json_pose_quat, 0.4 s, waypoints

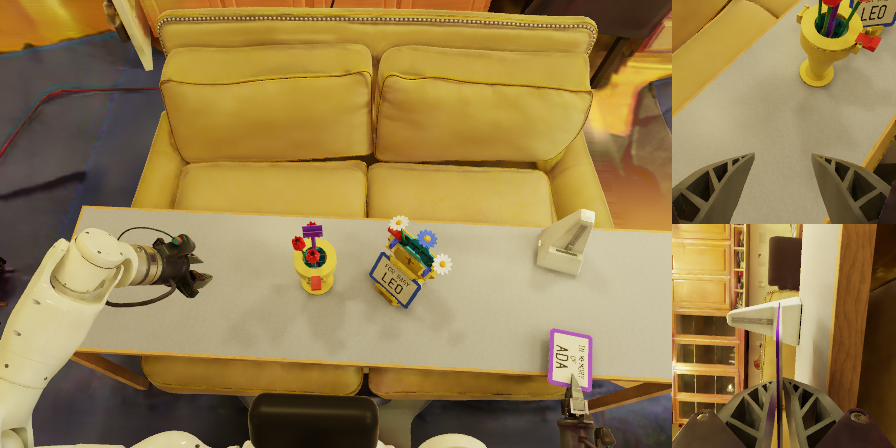R 238 -573 241, 100 -9 5, 4 -5 -100, 3. L 398 278 468, 32 -39 -87, -77 -64 0, 44. Camera 12 -34 1450, 46 2 -89, 4 -100 -1
{"right": {"position": [0.238, -0.573, 0.241], "rotation": [0.478, -0.478, 0.497, -0.544], "gripper": 0.003}, "left": {"position": [0.398, 0.278, 0.468], "rotation": [0.112, 0.873, -0.412, 0.234], "gripper": 0.044}}

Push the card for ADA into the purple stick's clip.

{"right": {"position": [0.278, -0.489, 0.313], "rotation": [0.537, -0.537, 0.299, -0.578], "gripper": 0.000}, "left": {"rotation": [0.111, 0.874, -0.412, 0.234]}}
